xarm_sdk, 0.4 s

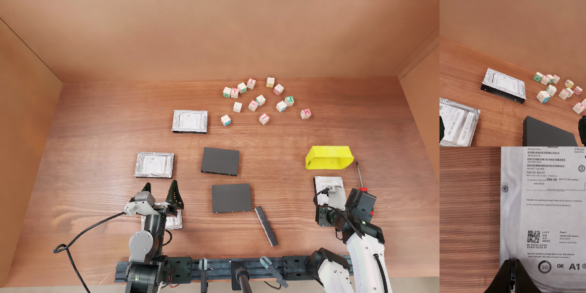R 180 -308 36, 36 -1 -93, -6 -100 -1, 3. L 239 230 185, 100 -6 -7, -3 -92 39, 91. Camera 74 56 881, 38 0 -92, -1 -100 0
right.set_servo_cartesian([179.6, -308.2, 35.7, -179.5, -21.0, -3.6])
right.set_gripper_position(29)
left.set_servo_cartesian([239.4, 230.5, 184.9, 99.8, -66.7, 77.7])
left.set_gripper_position(850)

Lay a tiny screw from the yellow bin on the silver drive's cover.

right.set_servo_cartesian([180.5, -308.9, 35.8, -179.7, -21.2, -3.5])
right.set_gripper_position(134)
left.set_servo_cartesian([239.4, 230.5, 184.9, 99.6, -66.7, 77.9])
